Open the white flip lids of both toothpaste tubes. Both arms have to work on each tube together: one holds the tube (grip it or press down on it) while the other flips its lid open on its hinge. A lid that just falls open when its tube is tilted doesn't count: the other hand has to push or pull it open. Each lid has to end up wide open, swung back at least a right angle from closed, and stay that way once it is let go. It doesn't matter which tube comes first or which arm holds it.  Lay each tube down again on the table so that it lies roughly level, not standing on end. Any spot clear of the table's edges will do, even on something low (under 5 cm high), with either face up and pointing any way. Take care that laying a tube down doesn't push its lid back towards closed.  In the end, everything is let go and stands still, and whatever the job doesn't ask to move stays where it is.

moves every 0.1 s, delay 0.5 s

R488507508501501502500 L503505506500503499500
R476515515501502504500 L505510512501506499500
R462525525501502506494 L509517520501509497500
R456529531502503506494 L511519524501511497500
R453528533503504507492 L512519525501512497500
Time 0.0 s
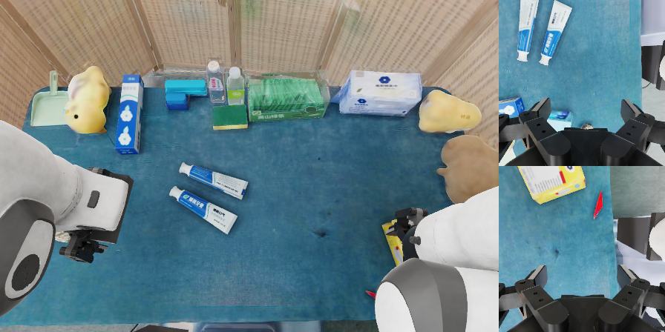C570 R563638255500600496488496401085e550550142 L436636269498600500488499401085e426551154

R453527532502503507500 L512518525501512497500
R453526532502503508494 L512518524501512496500
R454527533502504508500 L511518525501511496500
R453527532503504507493 L511518525501511497500
R453527532503503507500 L512518525501512497500
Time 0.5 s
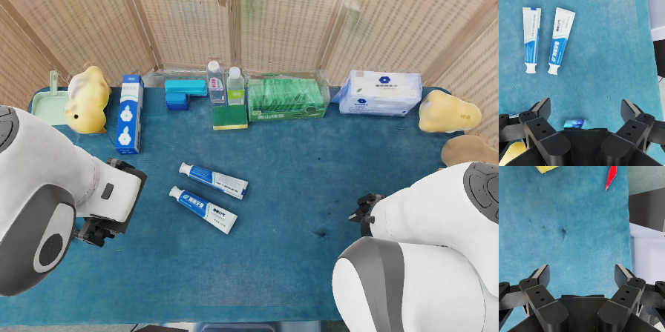C570 R544650267490599500483498401078e552546155 L440644279501600502470502405085e425547164

R452527532502503507493 L512518525501512497500
R453528533502503508500 L511518525501512496500
R454528533503503508500 L511519525501511496500
R454528532503503508500 L511519525501511497500
R453529531502503508500 L511519524501512497500
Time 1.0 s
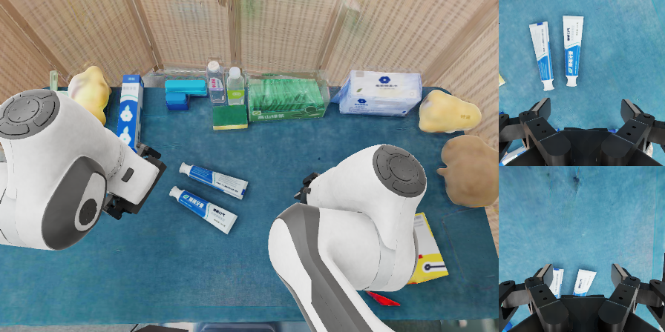C570 R519664283477597505477500403068e550544180 L445653292507600503450506414085e426543182

R454529532502503508500 L512519524501512497500
R456530532503503507500 L511519523501511496500
R457530530503503507500 L510520523501511497500
R463527524502503506500 L509517518501509497500
R472524520502502505500 L507515514501507498500
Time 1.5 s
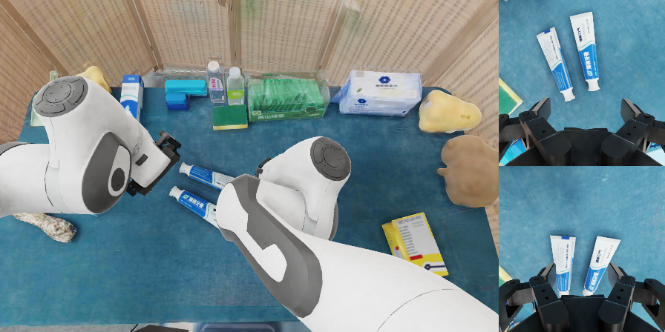C570 R495679298464593510471500404064e543550205 L451663305513599503432511427085e429544200

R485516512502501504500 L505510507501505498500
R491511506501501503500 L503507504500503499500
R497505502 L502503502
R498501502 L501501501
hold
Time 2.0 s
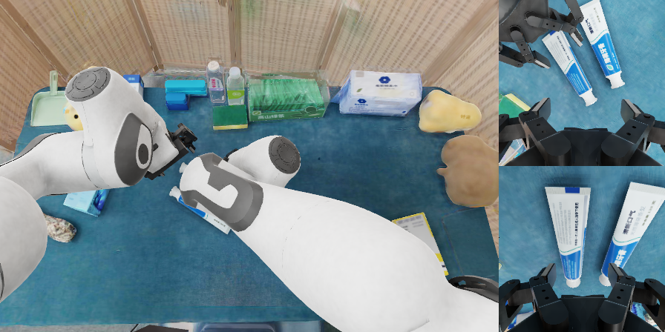C570 R475694311455588516467500406064e537562225 L455673315518598502421516441085e434547213

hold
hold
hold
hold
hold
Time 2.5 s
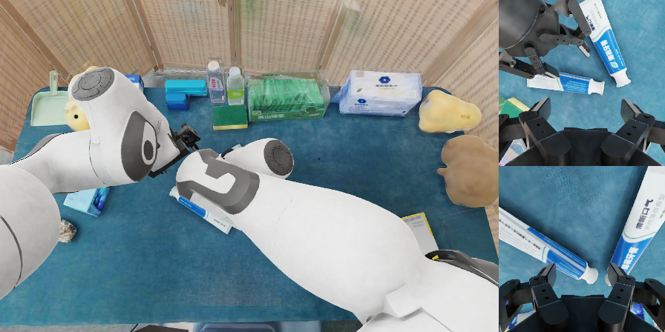C570 R473697313453587517466500406064e536566229 L456674316519598502419517444085e435548216

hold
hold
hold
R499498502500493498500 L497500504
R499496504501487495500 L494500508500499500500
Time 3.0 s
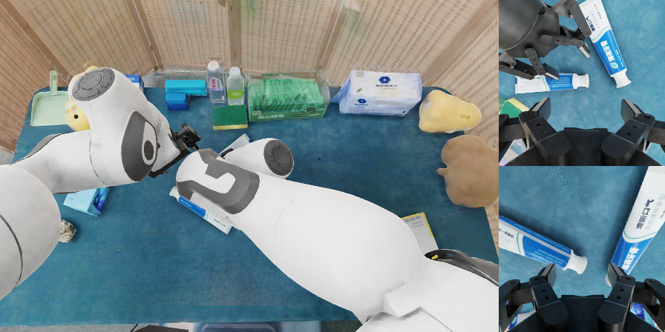C570 R473697313453587517466500406064e536566229 L456674316519598502419517444085e435548217

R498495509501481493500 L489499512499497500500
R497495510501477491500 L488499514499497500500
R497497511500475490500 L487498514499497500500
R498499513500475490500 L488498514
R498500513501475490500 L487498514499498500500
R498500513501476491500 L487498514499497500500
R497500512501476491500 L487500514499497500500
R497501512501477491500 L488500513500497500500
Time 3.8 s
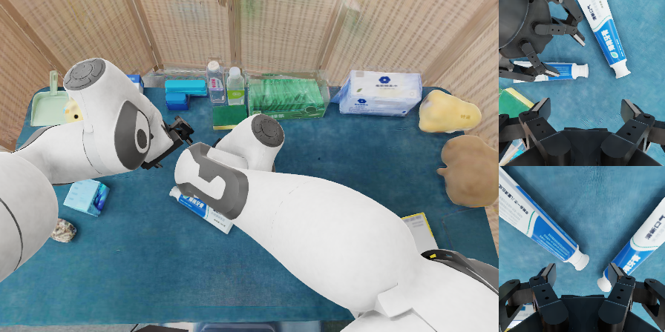C570 R471695317460592503503505400064e533568231 L451674321519598502422516440085e434549220

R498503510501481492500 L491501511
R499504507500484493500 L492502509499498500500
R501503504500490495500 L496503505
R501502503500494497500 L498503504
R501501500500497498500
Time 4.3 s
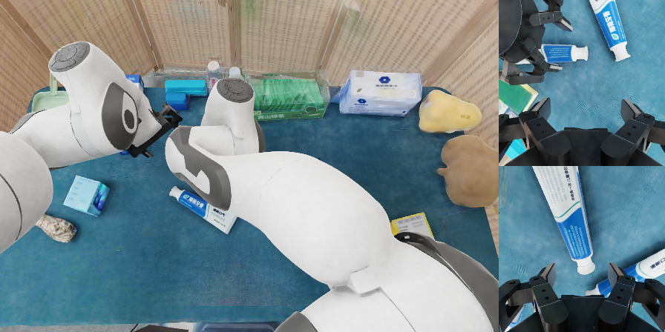C570 R469695323477597491549504413064e529575235 L444674328519598502425516436085e434551225

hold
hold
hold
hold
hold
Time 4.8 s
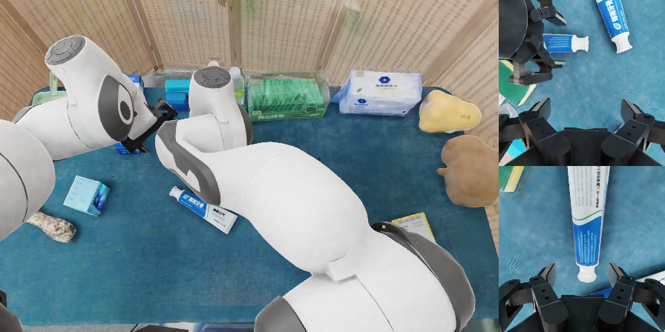C570 R469697325486598488564500423064e526579238 L442675331519598501426515435085e434553228

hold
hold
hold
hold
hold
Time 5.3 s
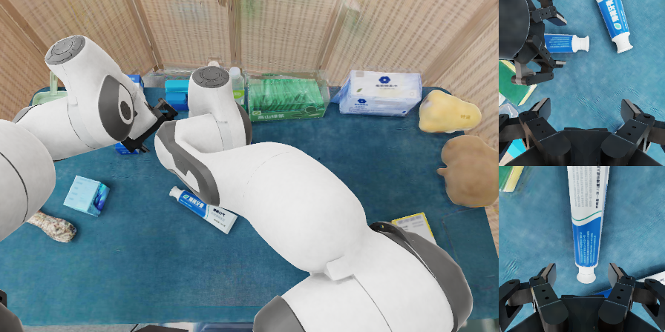C570 R469697325486598488564500423064e526580238 L442675331519598502426515435085e434552226

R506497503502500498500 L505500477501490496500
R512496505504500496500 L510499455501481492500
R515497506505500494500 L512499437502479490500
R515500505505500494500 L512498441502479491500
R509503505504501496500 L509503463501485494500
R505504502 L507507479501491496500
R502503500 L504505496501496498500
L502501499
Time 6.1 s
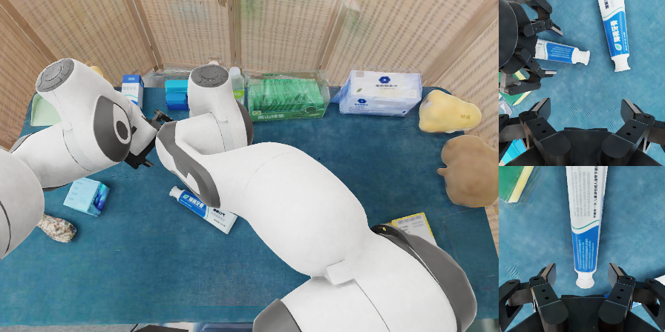C570 R473695327492599493564500423064e526579237 L445675316527596507445522420085e432549218

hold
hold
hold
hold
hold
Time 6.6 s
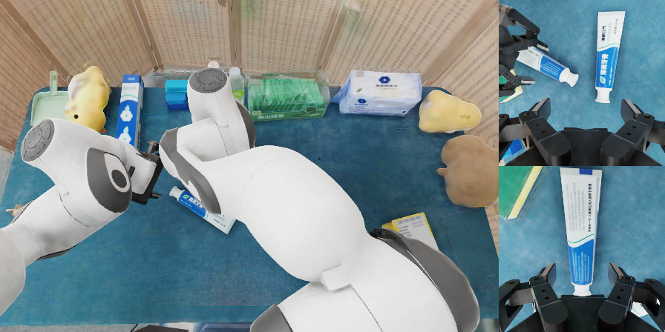C570 R476696328495600496563500422064e525578236 L448677305532594514460527412085e430545207

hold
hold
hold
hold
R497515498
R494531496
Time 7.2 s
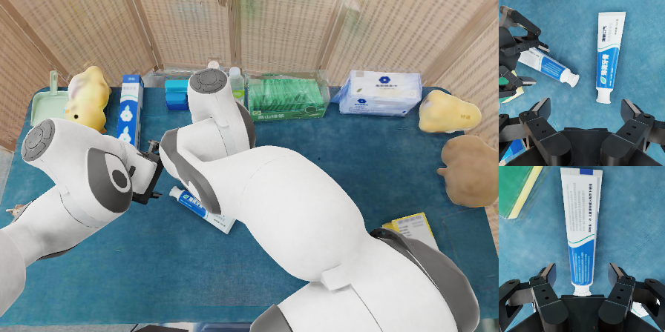C570 R476696328495600496563500422064e525579236 L448676305532594514460527412085e430545206

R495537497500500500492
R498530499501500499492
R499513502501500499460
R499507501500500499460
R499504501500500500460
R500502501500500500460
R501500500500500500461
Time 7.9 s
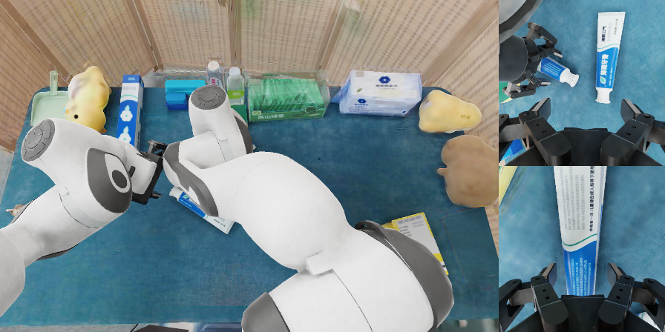C570 R475710326495600496563500423056e523583239 L448676305532594514460527412085e430545206

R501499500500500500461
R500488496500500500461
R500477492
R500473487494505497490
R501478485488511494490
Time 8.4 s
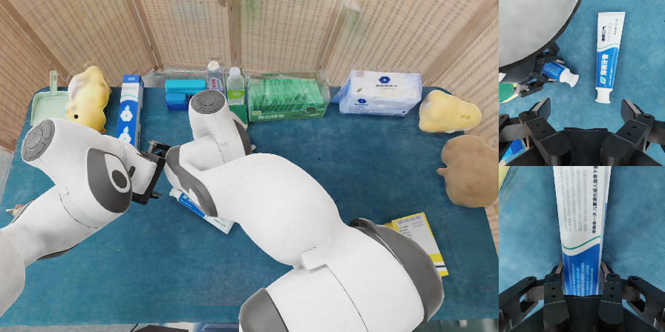C570 R474711326495600496564500423039e523584239 L448676305532594514460527412085e430545206

R499483484482516492490 L501506500
R498481483479519490490 L502511500
R499477479477518490490 L504518501
R498477481479518490490 L506521501
R499482484482516492490 L506518502
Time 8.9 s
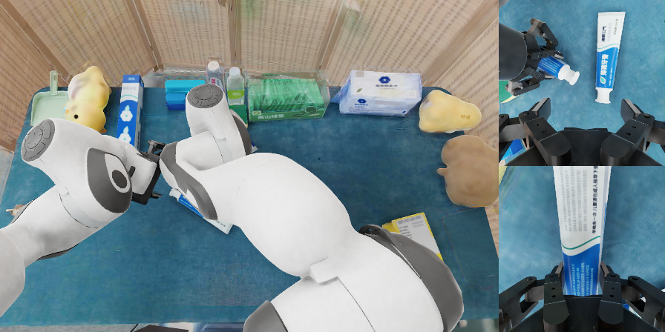C570 R475703321499599488557491418039e523582238 L448676305532594514460527412085e431545207

R499485487485512494490 L504514502
R499488493491508496490 L502508502
R499490495494505497490 L502506502
R498494497498502498490 L501503502
R499497499 L501502502
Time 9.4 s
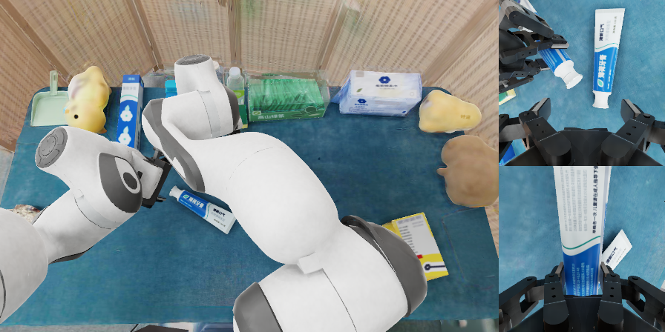C570 R475694310505587451523451416039e521590242 L450684304532594513460526412085e433546212

R499498500
R500497500
R500497500
R500497500
R500498499
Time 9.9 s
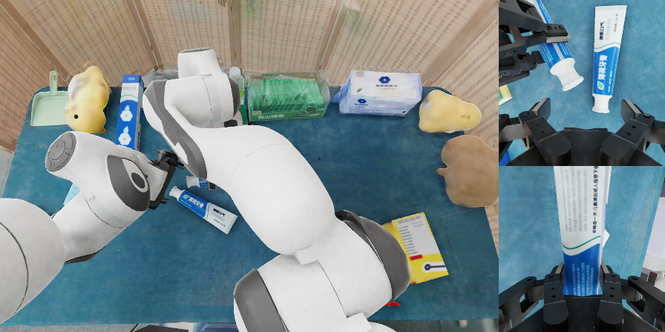C570 R475691308504582443514443419039e521597245 L451687304532594514460527412085e434547215

hold
hold
hold
hold
hold
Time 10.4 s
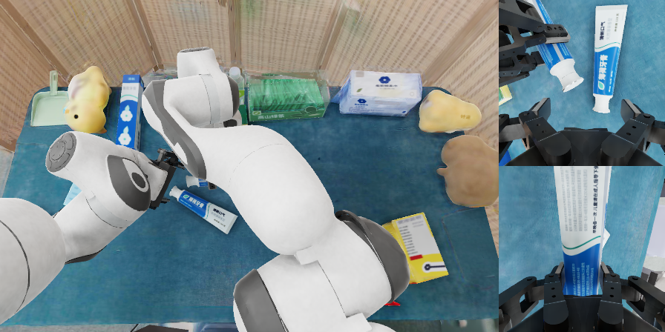C570 R474691308505582443514443419039e521596244 L451687305532594514460527412085e434548216

L505507499499501501500
L511515499499503503500
L512519499500502503500
L508516499
L501508495
L498504492
L495501491
L492500492
L491501491
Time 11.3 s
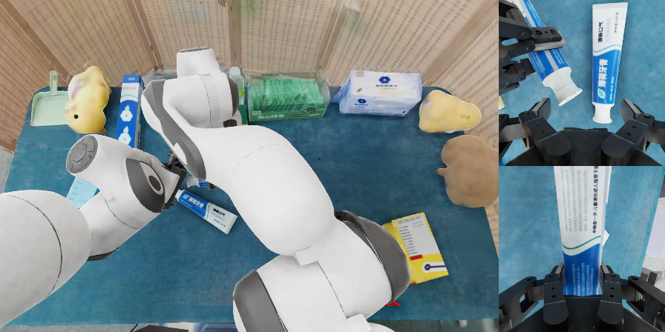C570 R475690308505582443514443419039e521596244 L455693304530595513457525413085e437549220

L492502489
L496503486
L499503485
L502503487
L505504488
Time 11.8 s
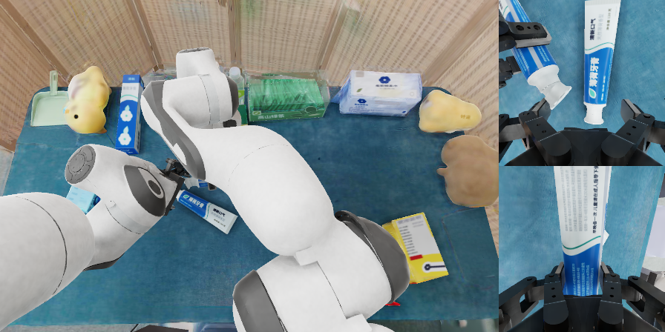C570 R475690308505582443514443419039e521596244 L452695301529595513457525413085e437549220

L508503491
L509503492
L505502493
L502502492
R498500502 L490493491
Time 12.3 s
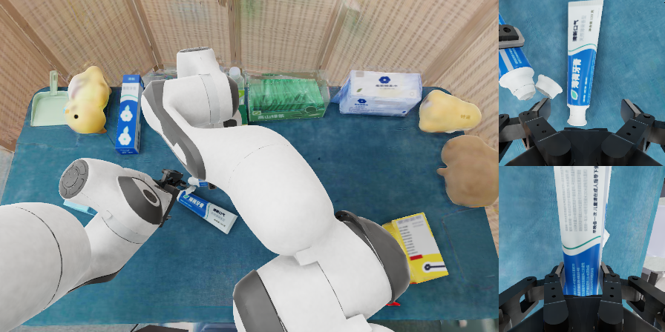C570 R475690308505582443514443419039e521596244 L451697294530595513457525413085e436549219

L479483492
L474474493
R502500497 L476473496
R501500499 L487483497
L494491497
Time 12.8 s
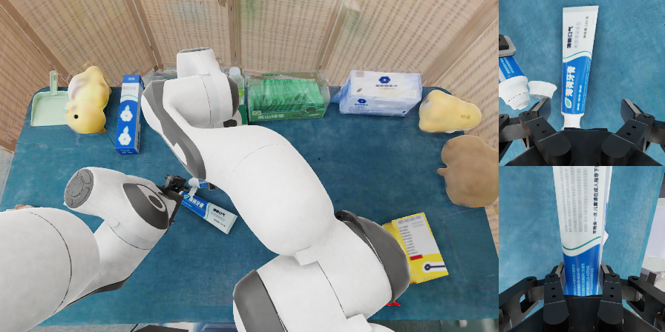C570 R475690308505582443514443419039e521596244 L451698292529595513457525413085e436548216

L498498498
hold
hold
hold
hold
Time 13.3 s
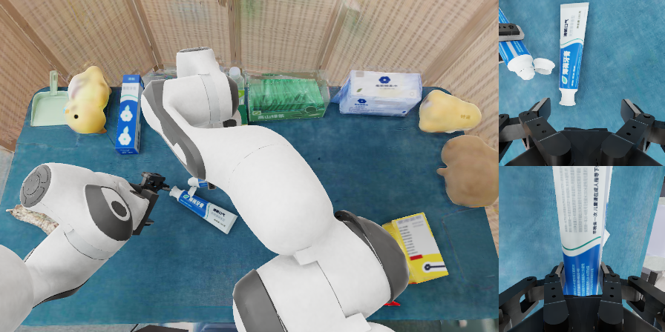C570 R474691308505582443514443419039e521597244 L442688290530594513457526413085e430544206

hold
R501505506505496504490
R501509512510491508490
R501513518516486512490
R500514521518483515490
R500516523520483516490
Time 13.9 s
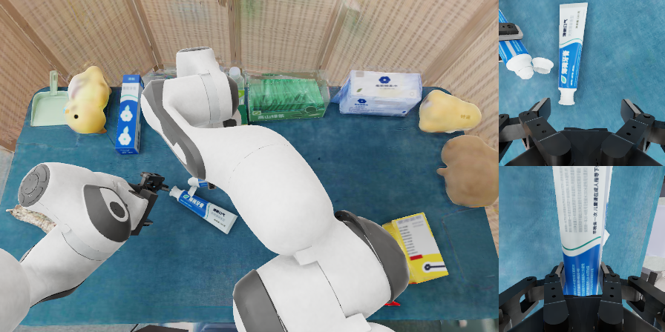C570 R474690308505582443514443419039e521595244 L442688290530595513457525413085e430544205

R502517522519484515490
R501520519516487512490
R500521516513489510490
R499520511508492507490
R499517507505496505490
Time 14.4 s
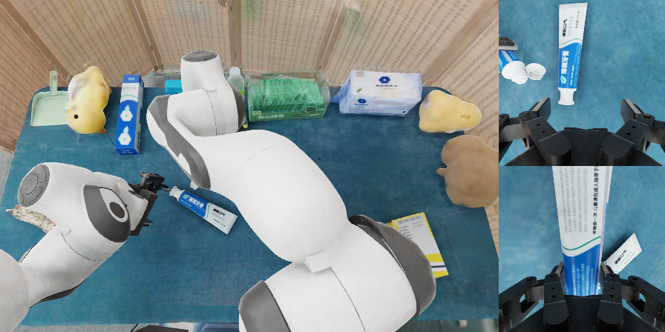C570 R474696319496595468546473415039e524587241 L442688290530595513457525413085e430544205

R498511503502498502490
R498507502
R499504501
R499503502
R499503502
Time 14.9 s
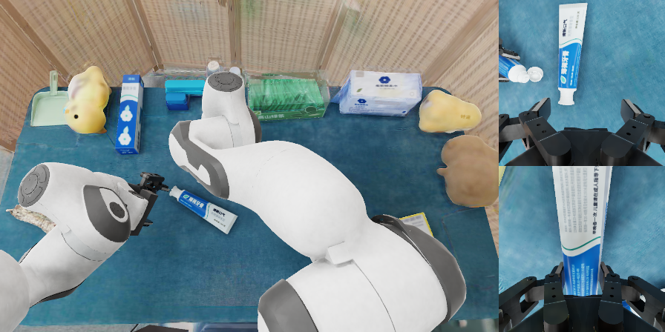C570 R475706326485598486563498423039e528584241 L442688290530595513457525413085e430544205

R499503502
R499502501
R499502501
R499502501
R499502501
R499502501
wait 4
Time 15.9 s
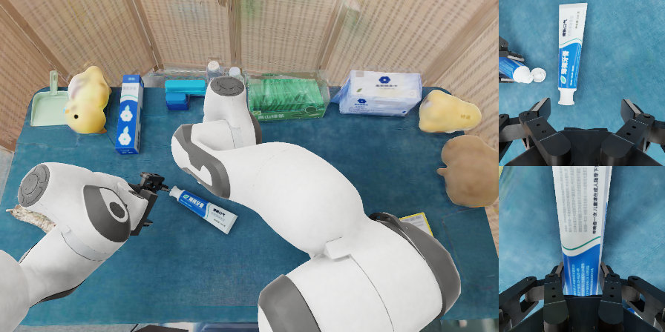C570 R474708326484598486564500423039e528585242 L442688290530595513457525413085e430544205

hold
R501500500500500500529 L499502503499503501500
R500499500500500500529 L498503506498505501500
R501498500500500500529 L497505511496508502500
R502497500499500500522 L496506513496510503500
R503485499499500500513 L496506514496510504500
R503473499 L496505513496510503500
R503463493500508502500 L495505512495510503500
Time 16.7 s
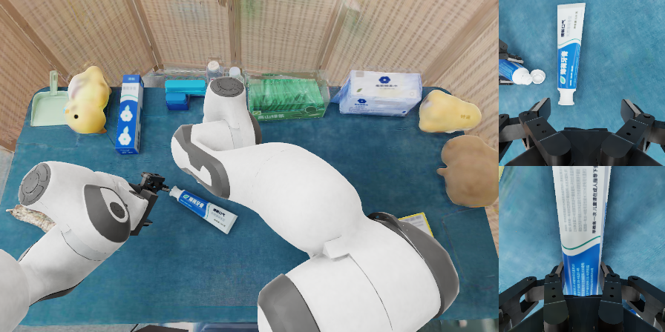C570 R474708326484598487564500423046e528585242 L441688290529595511453524415085e430545207

R503463487499516504500 L494505513496510503500
R503469476499522507500 L495506514496510503500
R500472469500527509500 L497506513496511503500
R498482461500529509500 L496506513496511503500
R497490456500528508500 L495506513496510503500
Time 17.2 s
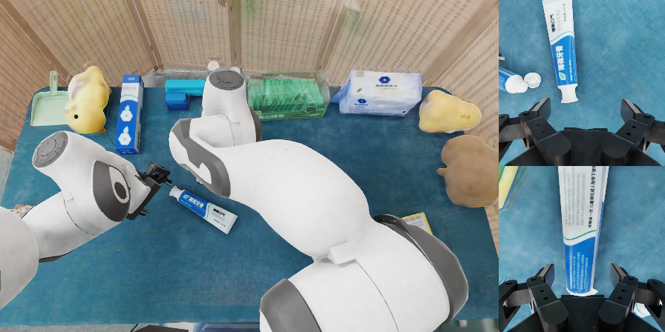C570 R474698327482598487559500420068e529580238 L440690296525597498437515424085e431547215

R494500457500528508500 L495507512496510504500
R495505458500529508500 L496507513496511504500
R494511460500528508500 L497508511496510503500
R494514463500527508500 L497509510496510503500
R494516474500522507500 L496510507497508503500
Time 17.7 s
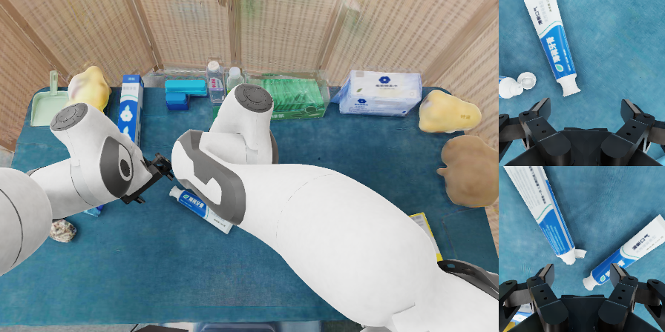C570 R473686311465594499513504401068e534563225 L437693303518598488422506437085e432551225

R496516483501518505500 L499509505497507502500
R497513495501512504500 L500506502498505501500
R498510499501507503500 L499504501
R499503502500503502500 L499502501
hold
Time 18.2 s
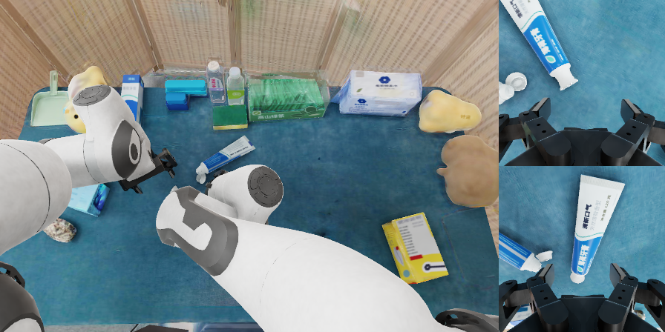C570 R469692292457588519462501408068e535558219 L436697308509597479412497452085e434555232

R500498498
R500498498
R502498500
R501500499
hold
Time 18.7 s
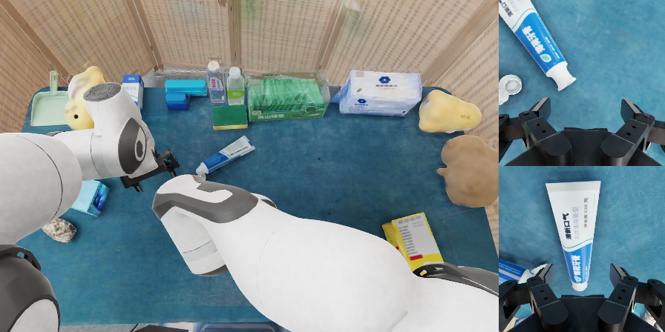C570 R468697291456586525450499413068e537562225 L436699308507597477410496456085e435557235

hold
hold
hold
hold
hold
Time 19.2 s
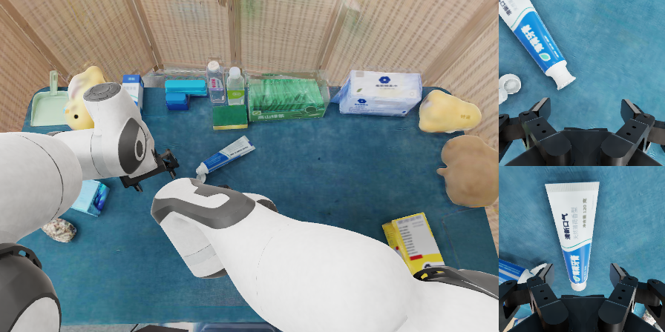C570 R468696291456587525450500413068e536563226 L435699308507597477410496456085e435557235

hold
R496507505500499500493
R492514509500499500493
R490520513500499500495 L501504500
R491520514 L503507500
R490520512501499500495 L504512500
R488522509501499499495 L505514501500499500500
R491519506500500499460 L504513501
R495511505500501500460 L504510501
R498502503501500500460 L503505501
R499502502501500500460 L502503501
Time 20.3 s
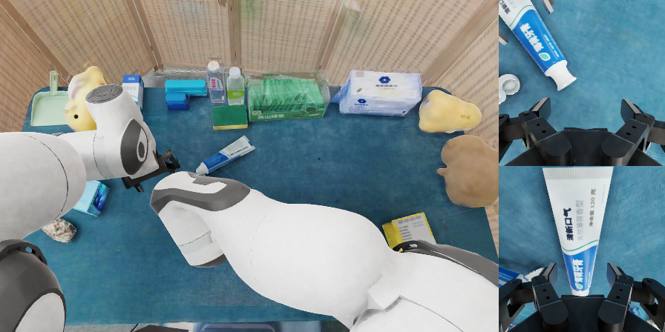C570 R464704295455586524452500412060e535570233 L436702308507597477410496456085e436559237

R499502501500500500460
R499502501500500500460
R499502501500500500460
hold
hold
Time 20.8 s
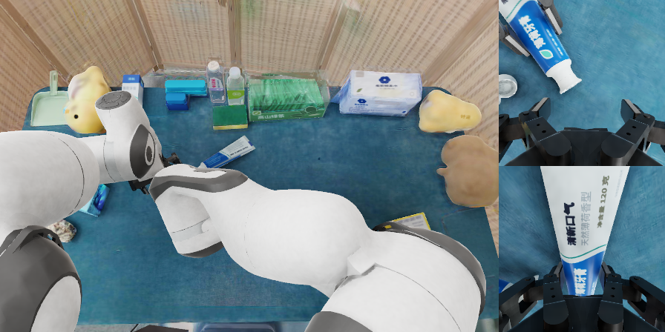C570 R461709297456587524452500412041e534576238 L438706308507597477410496456085e436561240

hold
hold
hold
hold
L501507495500501501500
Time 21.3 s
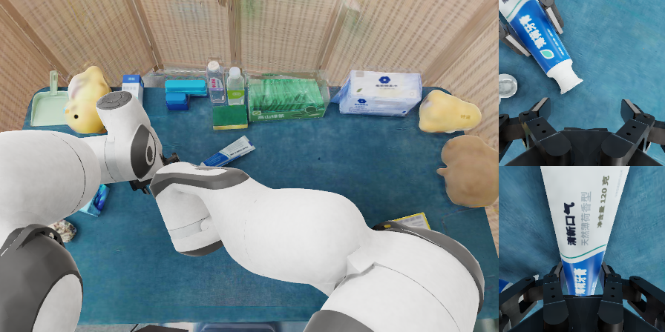C570 R461709297456587524452500412041e534576238 L438707308507597477411496456085e437561240

L503514491501503502500
Re499502501 L503513493501503502500e501503504
L501510496
L497507497
L494505495
L495501494
L493495498
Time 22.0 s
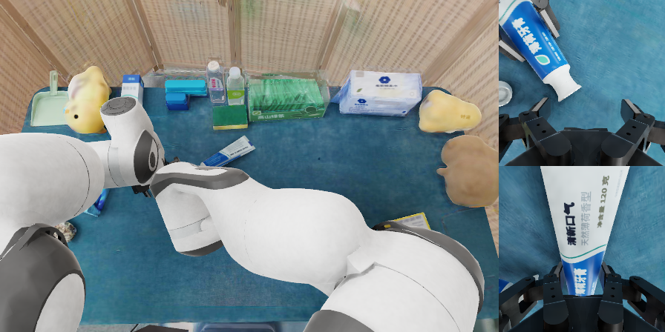C570 R461709297456587524452500412041e534576238 L439711306505597477409495458085e437562241

L489495499
L486496499
L486496497
L487494493
L489493489
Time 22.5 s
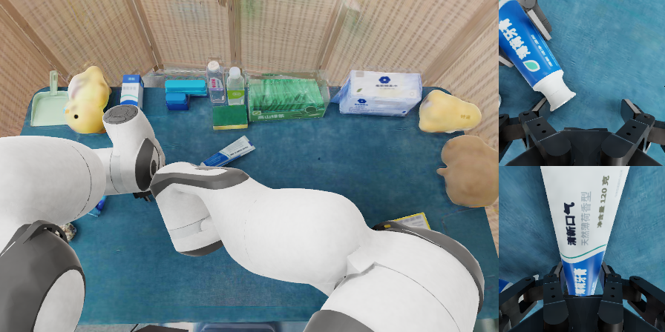C570 R461709297456587524452500412041e534576238 L437711304505597478409495458085e436562241

L494493486
L497493485
L501494487
L502495488
L499497492
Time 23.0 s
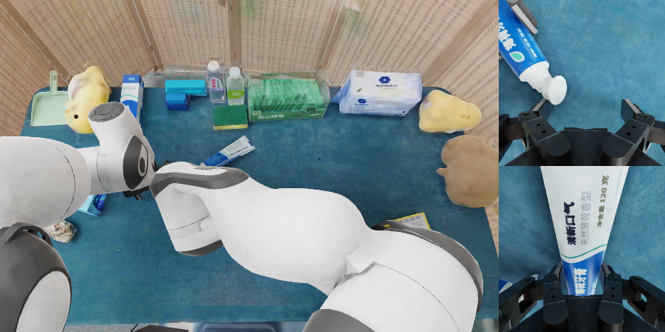C570 R461709297456586524453500412041e534576238 L431709304505597478410495458085e434560239

L496497495
L488489502
L483481509
L482476516
L487478516
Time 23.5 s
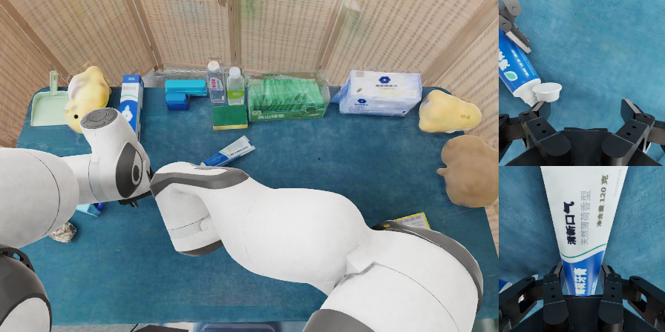C570 R461709297456586524453500412041e534576238 L431706298505597478409495458085e433556234

L494487509
L497493504
L497499500
hold
hold
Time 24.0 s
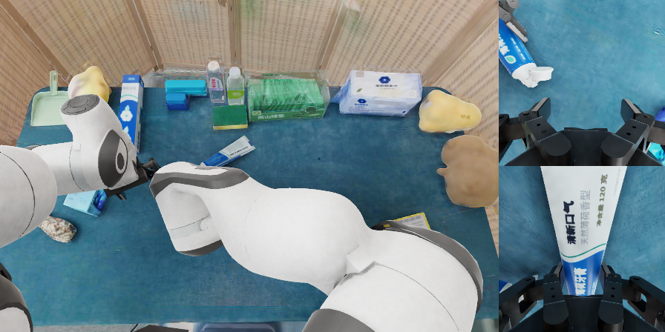C570 R461710297456586524452500412041e534576238 L424697304505597478409495458085e431555232

hold
hold
R501501501500500500527
R501500500500500500527
R502499500500500500527
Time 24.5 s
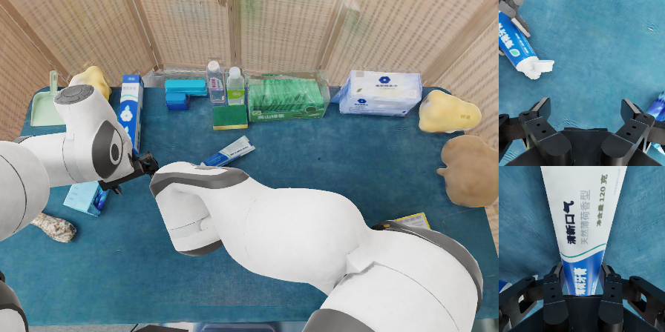C570 R461710297456586524452500412041e534576238 L423696305505597477409495458085e431555231

R502498500500500500520
R506477497500500500511
R509460494
R508464490
R507466489
R511465494
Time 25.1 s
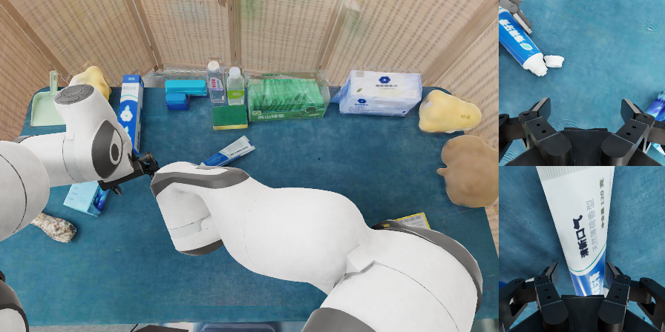C570 R461710297456587524452500412066e533574235 L423696305505597477409494458085e431555231

R513463495
R507471491
R502495494
R502503499
R502500501
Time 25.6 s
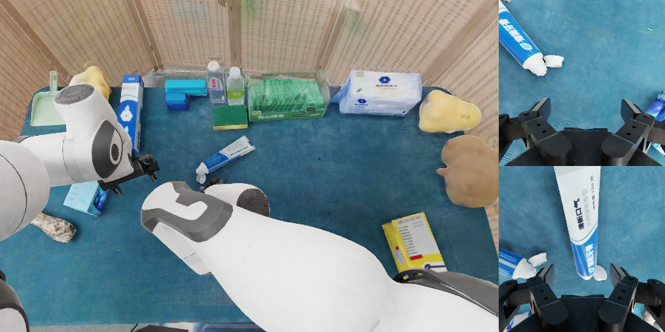C570 R465692296456586524452500412068e533561222 L423696305505597477409494458085e431555231

hold
hold
hold
hold
hold
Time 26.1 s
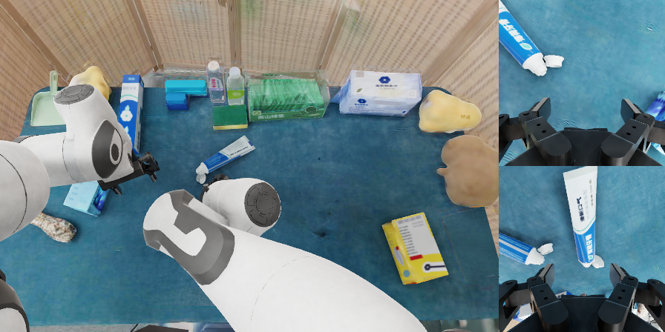C570 R467685294456587524452500412068e534555213 L423696305505597477409494458085e431555231

hold
hold
hold
hold
hold
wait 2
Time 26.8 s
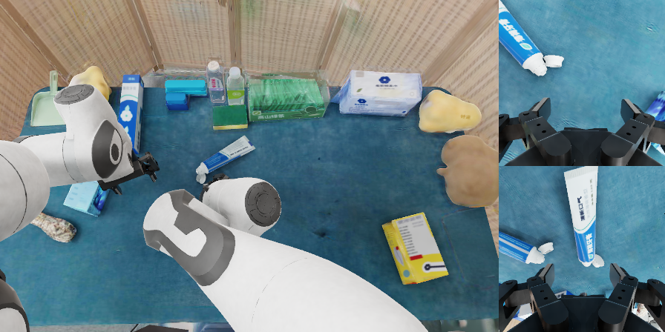C570 R467685294456587524452500412068e534555213 L423696305505597477409494458085e431555231

hold
hold
hold
hold
hold
